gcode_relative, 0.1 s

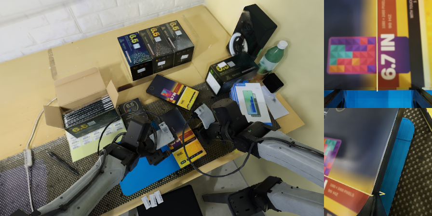R 279 -166 63, 44 44 -78, 44 -87 -24, 0. L 269 -48 49, 9 -65 -76, -99 -17 3, 65. Camera 107 16 701, 42 -14 -90, -32 -95 0

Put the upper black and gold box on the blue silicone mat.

T1 G91 G1 X-1.2 Y-0.2 Z-7.0 A-0.1 B0.1 C0.0 S0.0
T2 G91 G1 X-0.4 Y0.4 Z-7.1 A0.1 B0.2 C-0.1 S64.4
